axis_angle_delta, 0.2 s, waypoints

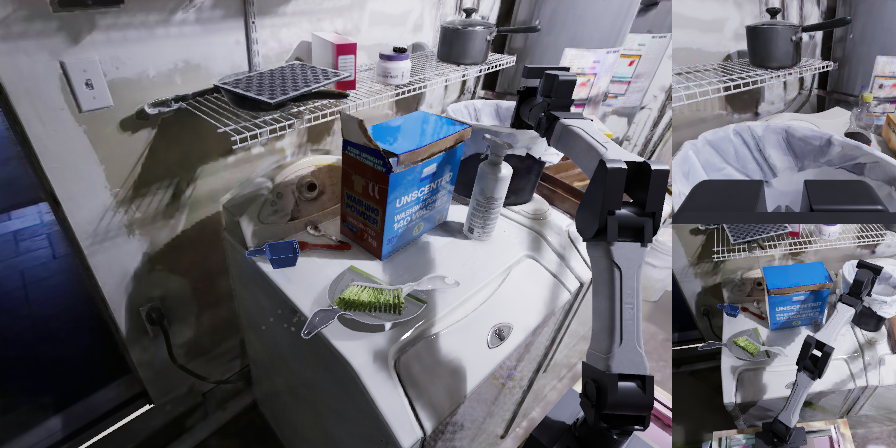R 506 -434 275, 76 -64 -9, -65 -76 1, 2. Camera 17 535 610, 65 -50 -57, -61 -79 1

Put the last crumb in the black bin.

position: -0.2 -0.4 0.6; rotation: 0.17 -0.78 -0.61 0.8; gripper: 0.0
